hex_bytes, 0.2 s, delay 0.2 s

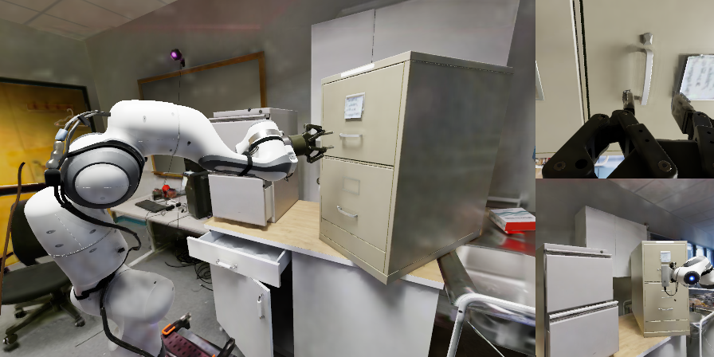R 233 62 801, 94 -8 33, -8 -100 -3, 42. Camera 588, -1 24 97, 100 5 0

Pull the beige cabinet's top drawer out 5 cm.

7FF7FB8008008008007C8
